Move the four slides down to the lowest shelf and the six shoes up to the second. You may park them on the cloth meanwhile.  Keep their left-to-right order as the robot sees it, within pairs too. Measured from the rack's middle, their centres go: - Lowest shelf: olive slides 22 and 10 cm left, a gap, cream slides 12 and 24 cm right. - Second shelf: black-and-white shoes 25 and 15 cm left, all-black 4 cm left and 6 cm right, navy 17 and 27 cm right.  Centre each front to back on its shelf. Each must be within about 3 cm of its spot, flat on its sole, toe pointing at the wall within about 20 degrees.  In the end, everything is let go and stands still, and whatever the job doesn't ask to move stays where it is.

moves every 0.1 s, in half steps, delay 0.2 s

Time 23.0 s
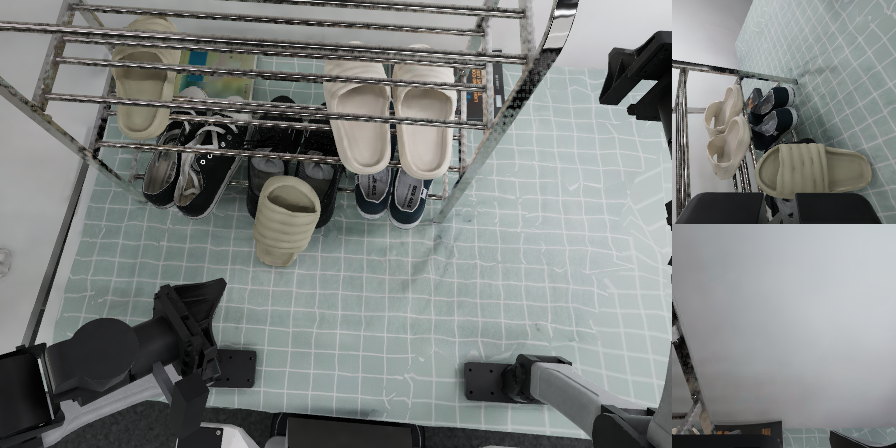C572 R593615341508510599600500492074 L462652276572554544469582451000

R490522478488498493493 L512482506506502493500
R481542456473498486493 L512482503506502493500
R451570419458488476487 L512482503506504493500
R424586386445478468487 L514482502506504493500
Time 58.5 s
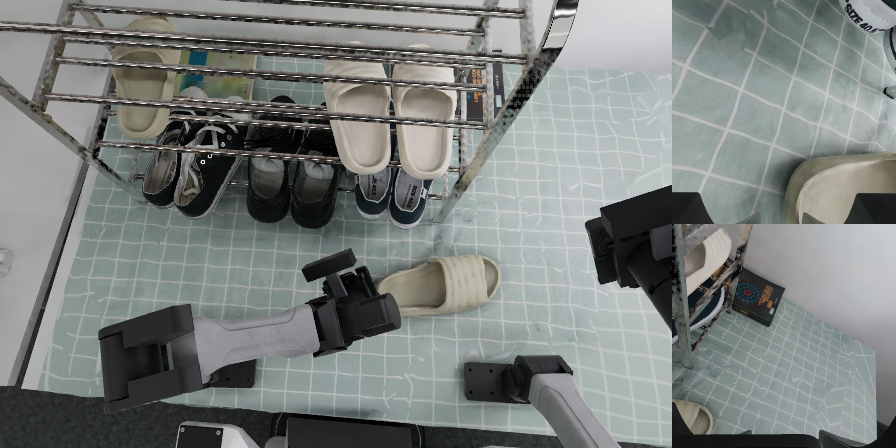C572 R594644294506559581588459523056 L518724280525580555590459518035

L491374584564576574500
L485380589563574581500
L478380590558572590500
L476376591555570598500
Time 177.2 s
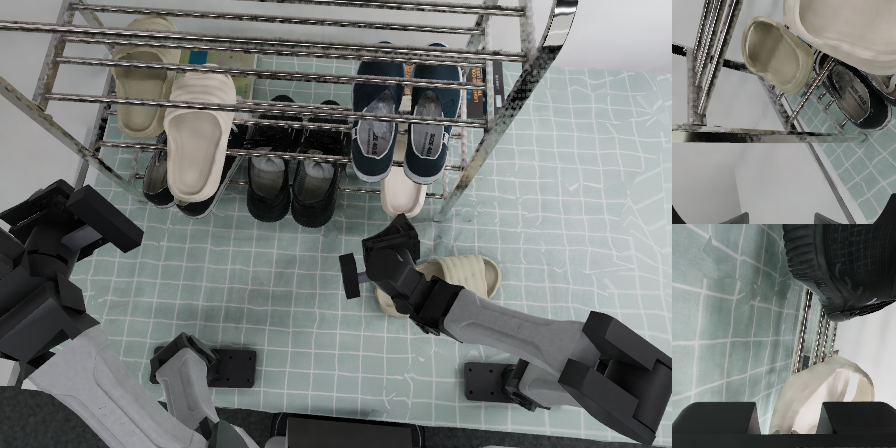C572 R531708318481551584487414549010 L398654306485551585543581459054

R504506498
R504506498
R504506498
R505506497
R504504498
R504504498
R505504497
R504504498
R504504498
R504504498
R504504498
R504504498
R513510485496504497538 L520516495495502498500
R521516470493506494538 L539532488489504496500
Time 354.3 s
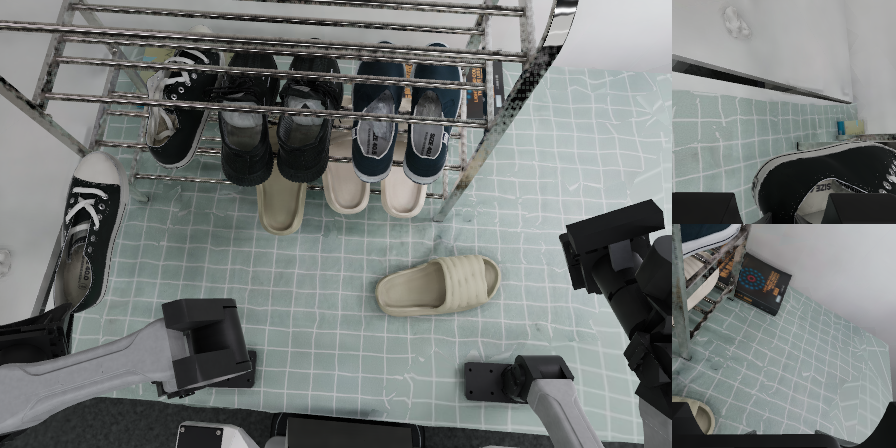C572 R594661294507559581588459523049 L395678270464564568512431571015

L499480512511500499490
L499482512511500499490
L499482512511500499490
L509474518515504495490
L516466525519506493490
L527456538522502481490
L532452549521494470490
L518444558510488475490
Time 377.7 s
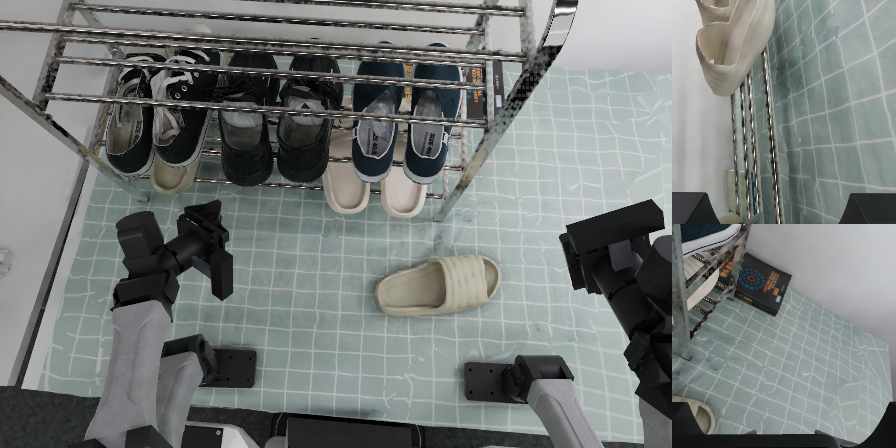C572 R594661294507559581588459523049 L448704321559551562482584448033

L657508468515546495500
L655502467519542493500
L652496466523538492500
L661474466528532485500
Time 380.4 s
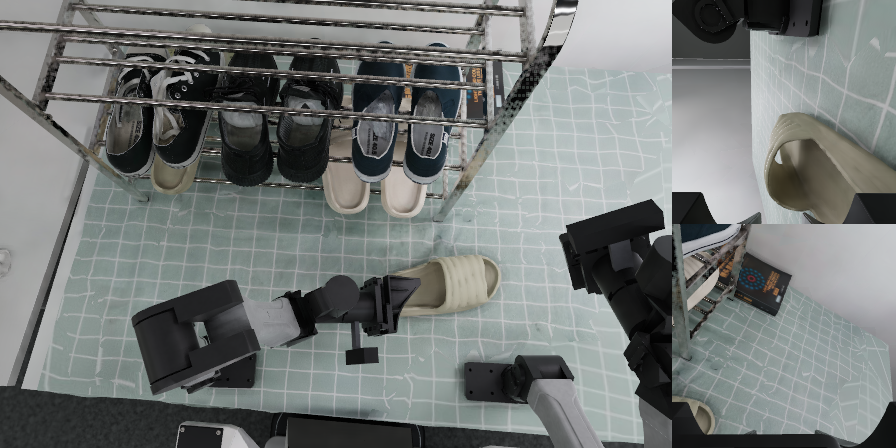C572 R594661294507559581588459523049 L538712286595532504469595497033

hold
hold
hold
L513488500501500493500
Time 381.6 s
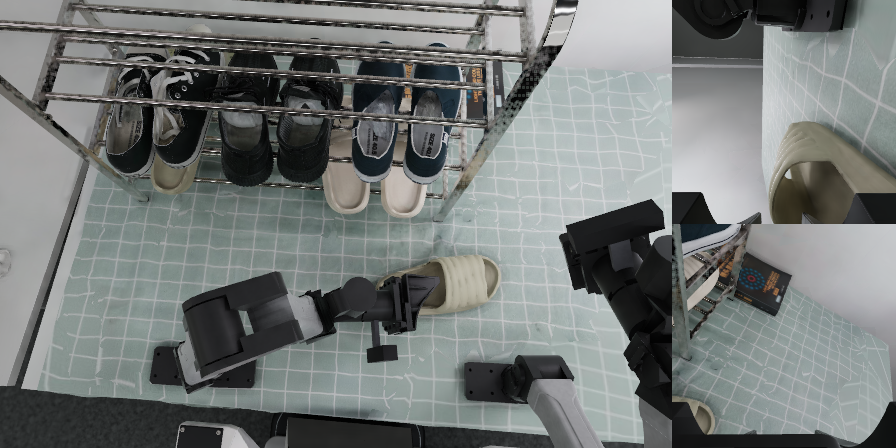C572 R594661294507559581588459523049 L548713287597524504476597496033

L533528504497498512500
L529536502495498513500
L529538502495500513500
L522532501495500513500
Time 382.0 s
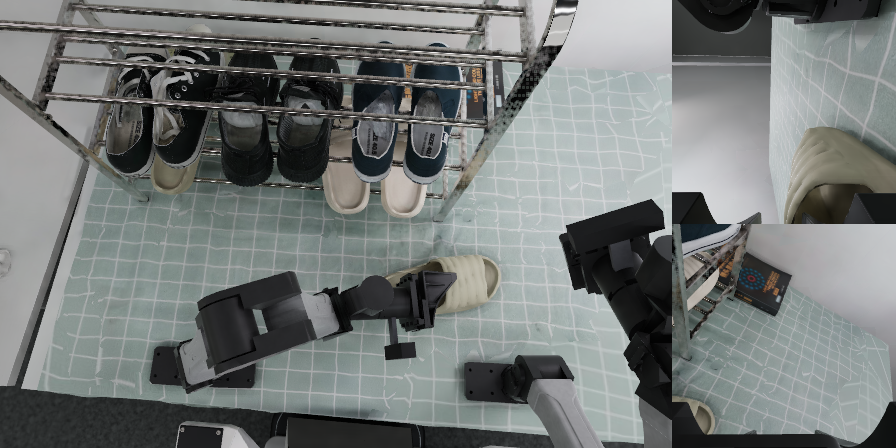C572 R594661294507559581588459523049 L556711288598521505479598497033

L515528499494500512500
L505526497496500511500
L499526498496500511500
L496526497496500511493
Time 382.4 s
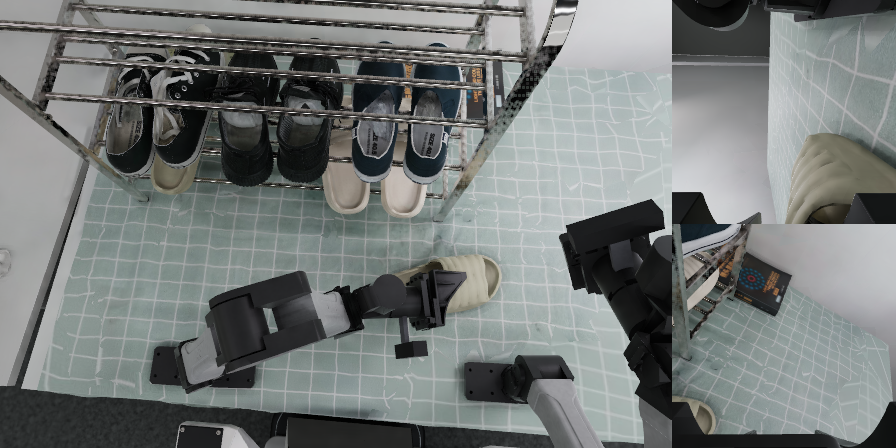C572 R594661294507559581588459523049 L560712289597522505478598496033

L496524497496500511493
L496524497496500511487
L496520497498500510487
L496520497498500510489
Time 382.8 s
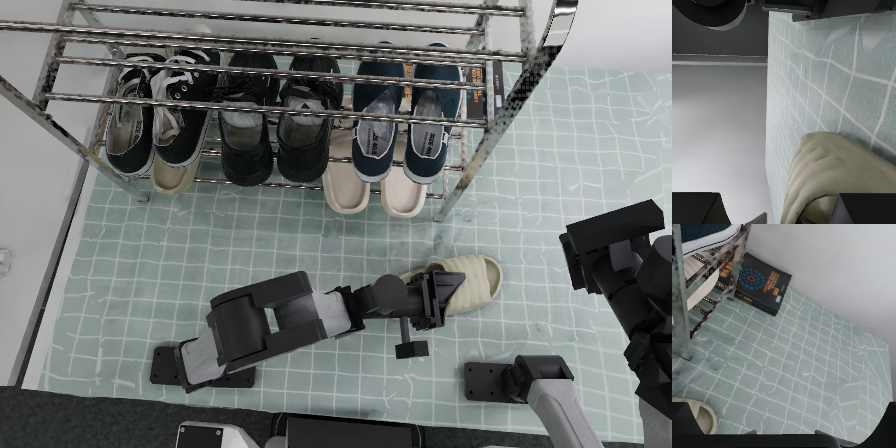C572 R594661294507559581588459523049 L560713289597523505478597496022

L499516498499500507493
L499518498497500508495
L496518497497500508494
L496518497497500508495
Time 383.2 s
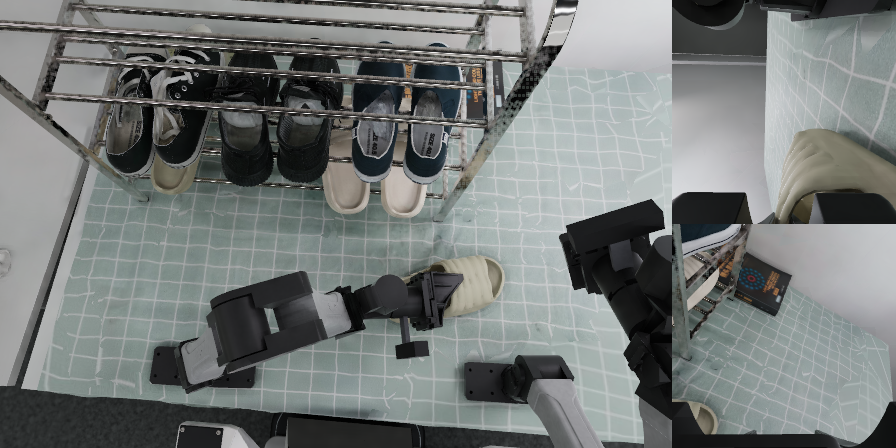C572 R594661294507559581588459523049 L560713289597523505477597496009

L496518497497500508495
L499502498498500505492
L499488498500502504492
L499478498
L498468496
L496456497
L498444496
L496448500
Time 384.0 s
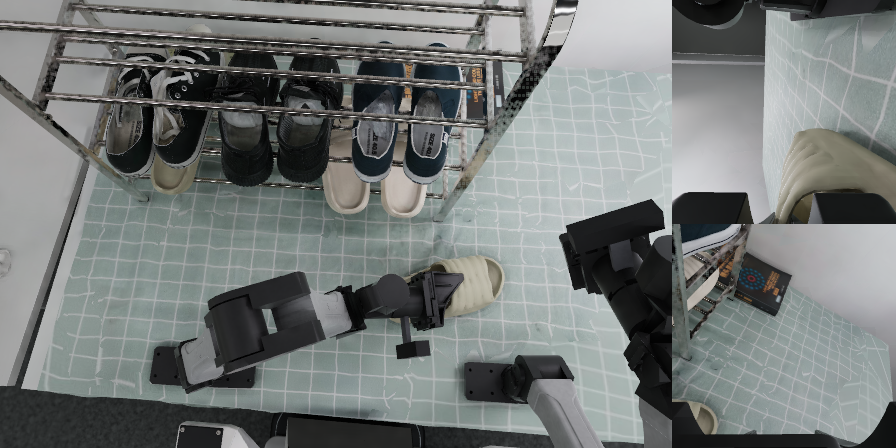C572 R594661294507559581588459523049 L560713289597525505475597495008

L495452503506504495492
L496458502506504493492
L496460502506502493492
L497460499506502493492
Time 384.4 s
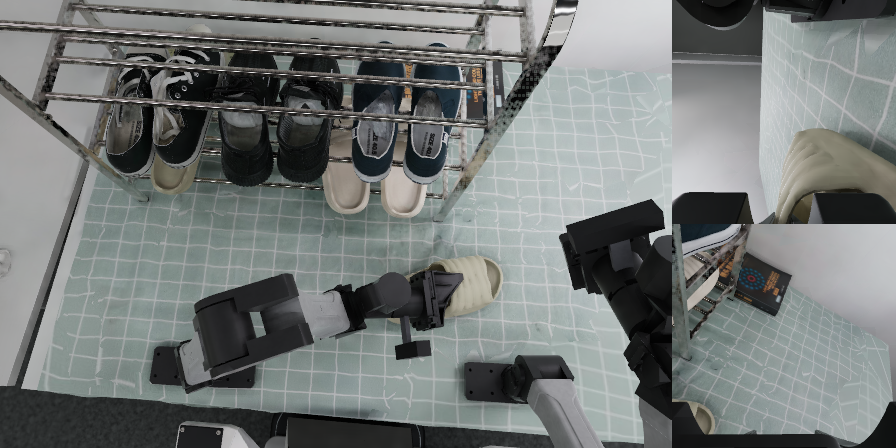C572 R594661294507559581588459523049 L560711288596527505473596494008

L496462502506502493492
L496462502506502493492
L496462502506502493492
L496462502506502493492
L497462504506502493492
L496462502506502493492
L497464499506502495492
L497468499505502496492
L496472500505502496492
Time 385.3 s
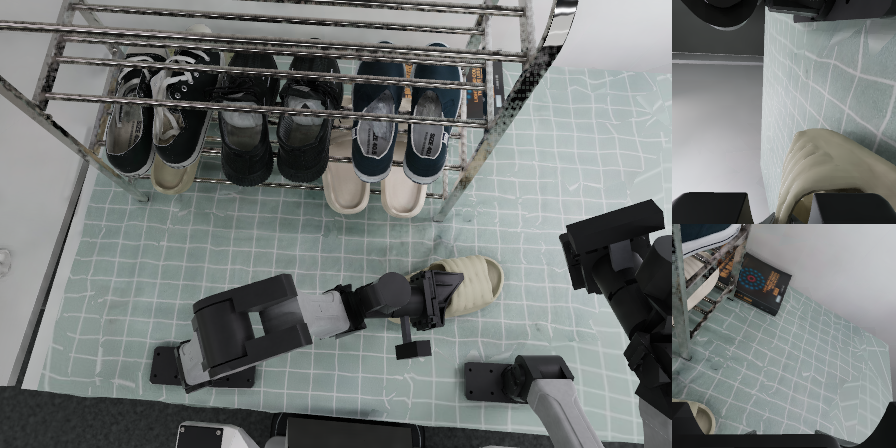C572 R594661294507559581588459523049 L560710288596527505474596495008

L496472502505502496492
L496474500505502496492
L497474499505502496492
L497474499505502496492
L496474500505502496492
L496474500505502496492
L496474500505502496492
L497474499505502496492
L497474499505502496492
L497478499505502497492
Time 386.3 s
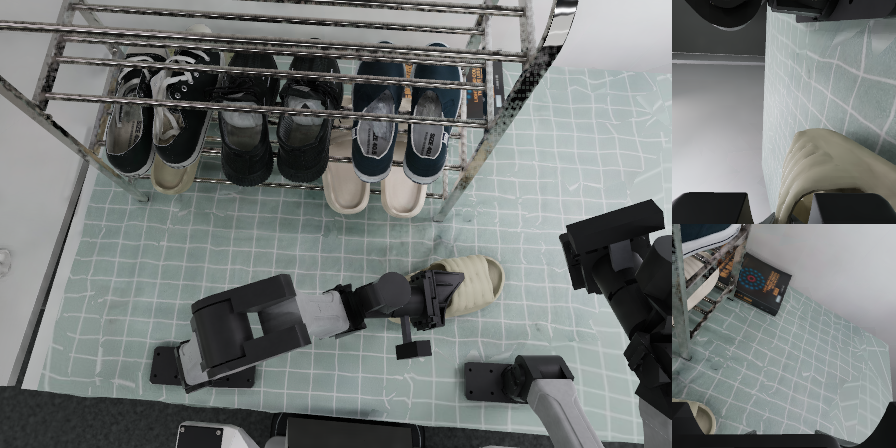C572 R594661294507559581588459523049 L560710288596526505474596495008

L496484500
L496486500
L496486500
L474486506507494506492
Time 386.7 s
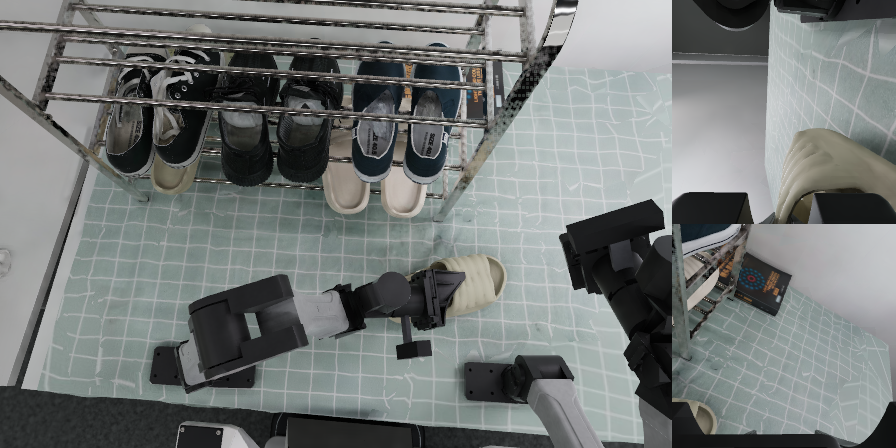C572 R594661294507559581588459523049 L560708288597525505475597495008

L452484511510486511492
L413472517508472516492
L384466522505460520492
L361460528501452517492
L353460530498448514493
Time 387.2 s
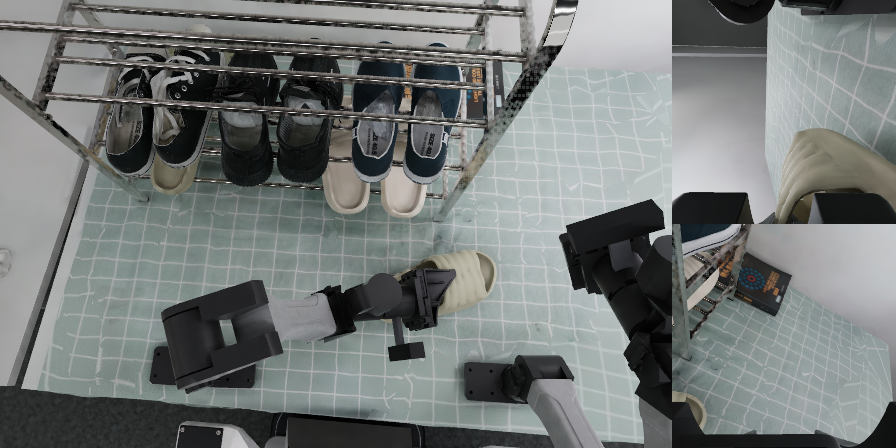C572 R594661294507559581588459523049 L552703289595528512472596496008

L345468538497444512493
L341478546495442513492
L337490553494440512493
L334498556494438512492
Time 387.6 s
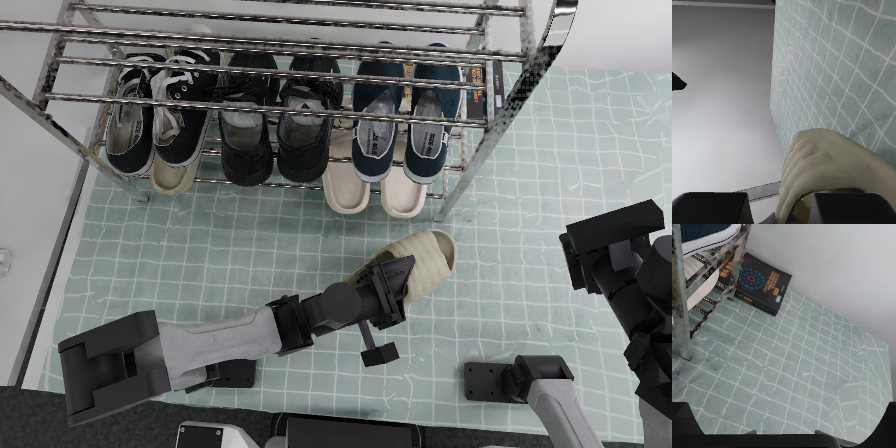C572 R594661294507559581588459523049 L531689293590527535474596493008

L339508563496438511493
L347516561495440509493
L392518547496456506493
L429514533496472506492
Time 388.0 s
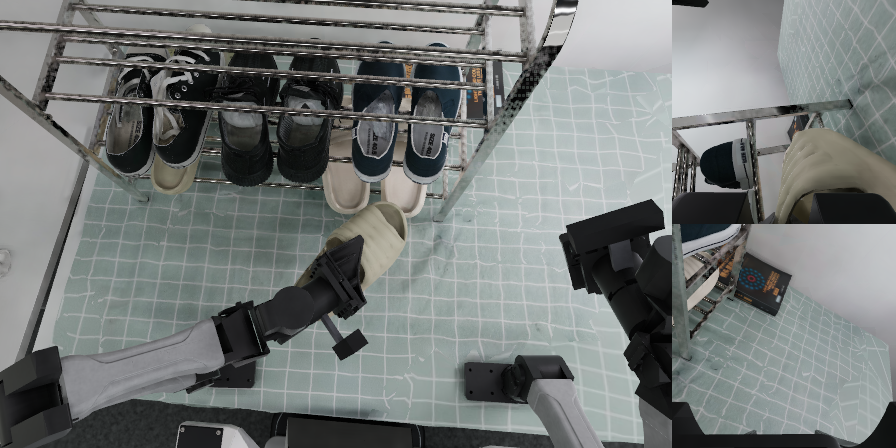C572 R594661294507559581588459523048 L508680300578523558479597488008

L468518517496486506492
L486518509496492506493
L492518506495494504493
L494516505497494504492
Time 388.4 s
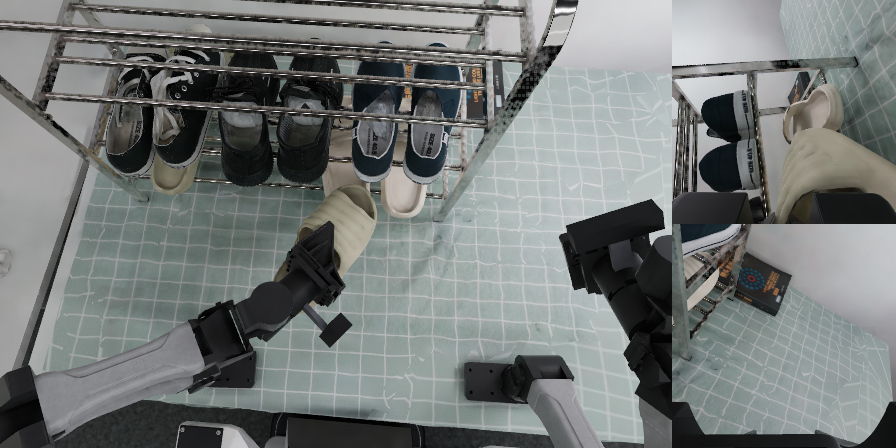C572 R594661294507559581588459523048 L498679305570523568481597487008

L494516505497496504493
L494516505497496504492
L495516504497496504493
L495516504497496504493
L494516505497496504493
L495516504497496504493
L495516504497496504493
L495516504497496504493
L494516505497496504493
L494516505495496504492
L495516504497496504493
L495516504497496504493
L495516504497496504492
L495516504497496504493
L495516504
L495516504
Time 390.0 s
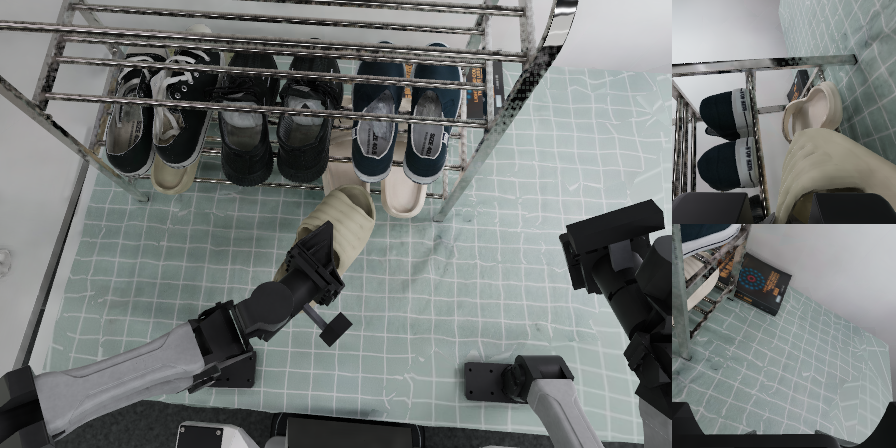C572 R594661294507559581588459523048 L498679305569523569481597486008

L495516504
L495516504
L497516504
L496516502
L498512501
L498508501
L498506501
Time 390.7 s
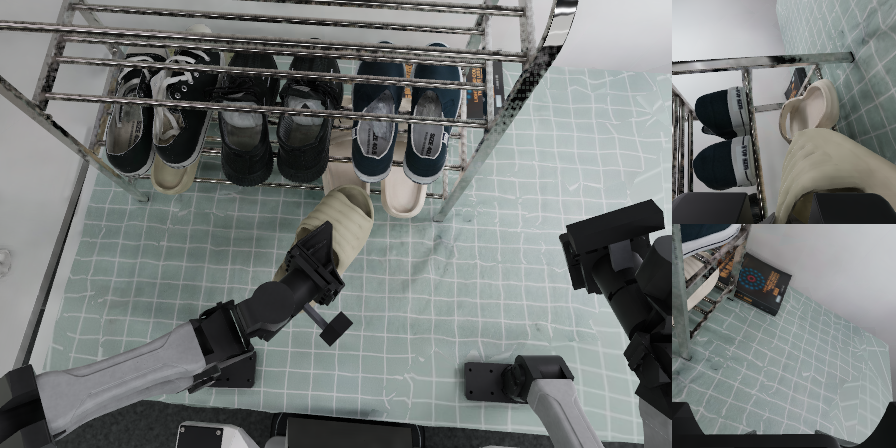C572 R594661294507559581588459523048 L497680305568524569480597486008

L500506500
L476512511498490501493
L452518520499480503493
L419508540502464495493
L397490553508454485493
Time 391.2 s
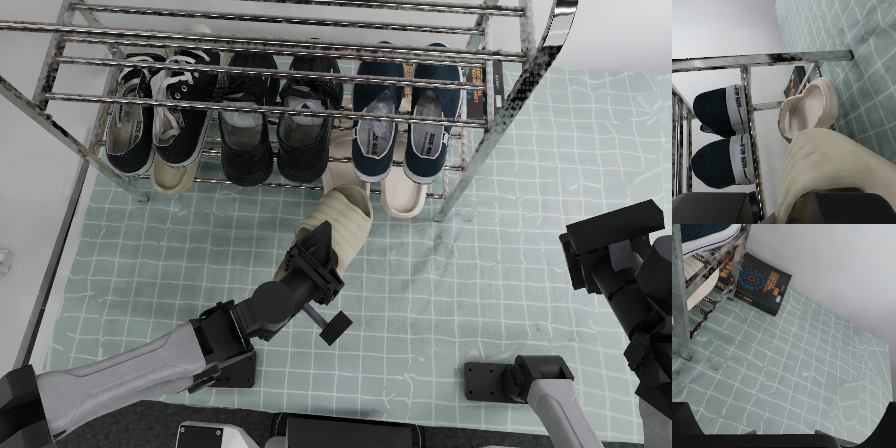C572 R594661294507559581588459523048 L496681306566525571480597485008

L386488567514448487493
L385494574520448491493
L403494570523460492493
L420490564526472490493
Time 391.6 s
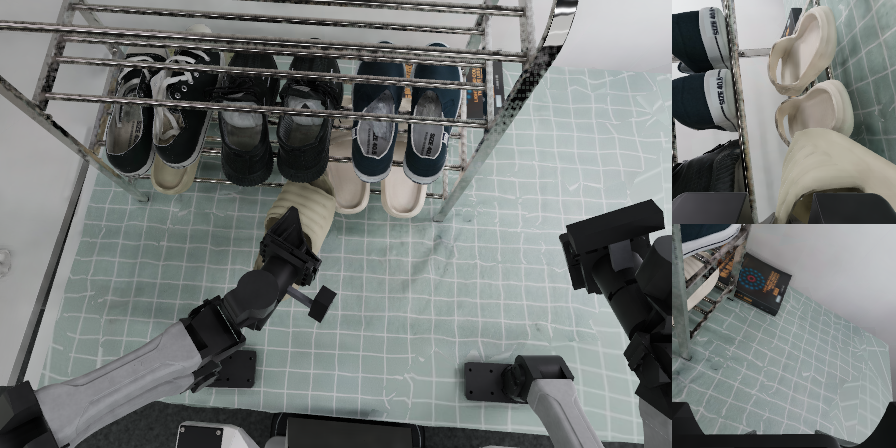C572 R594661294507559581588459523048 L480684315547523585484597482008

L439482553529482491493
L452472547532490489493
L464474541531498490493
L468476540530500493493
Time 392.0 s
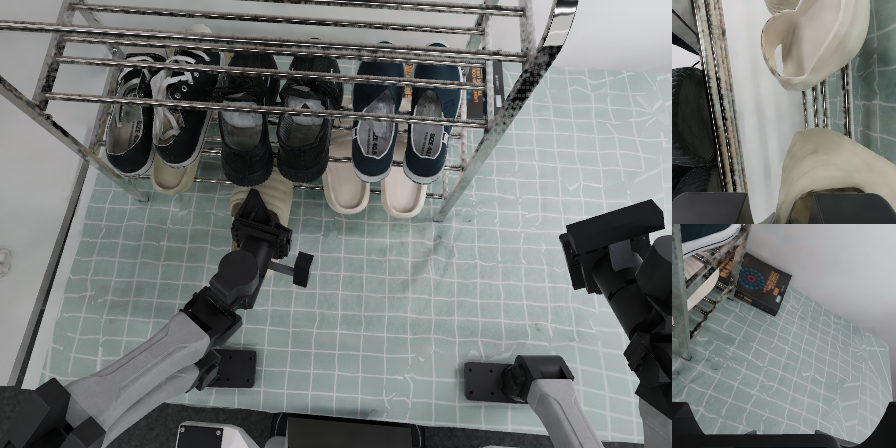C572 R594661294507559581588459523048 L462690325525519595488598483008

L480462551528506493493
L490446564529510495493
L494444571525512497493
L498444580523512498493
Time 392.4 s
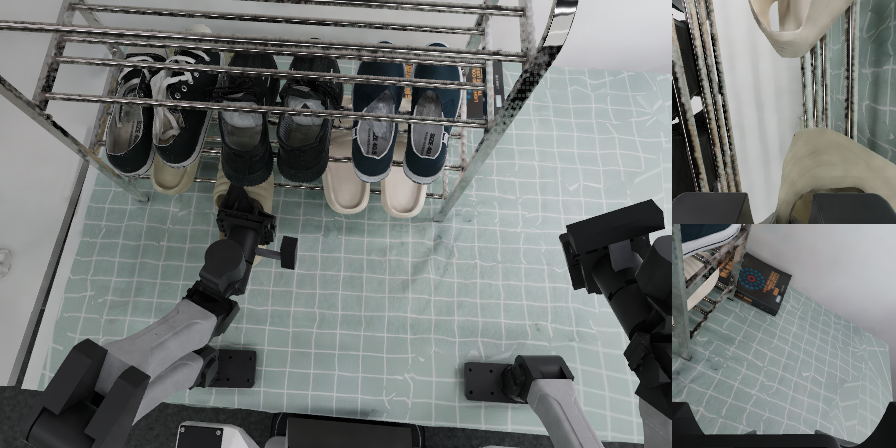C572 R594661294507559581588459523048 L452695332518516597490599486008

L503452576517512499493
L506466568509512500493
L510486553498512501493
L510506544489510501493
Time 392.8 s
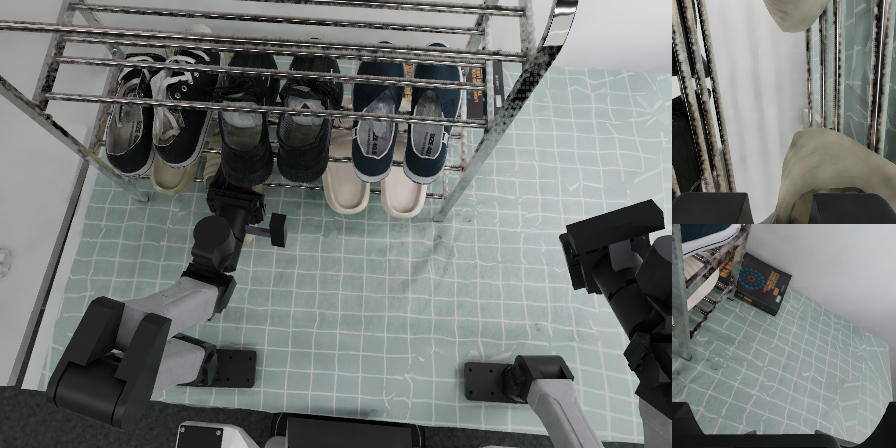C572 R594661294507559581588459523048 L447695342516515598491599487008

L514508533485510501493
L515506526483508497493
L516500519488508499493
L515498513492508497493
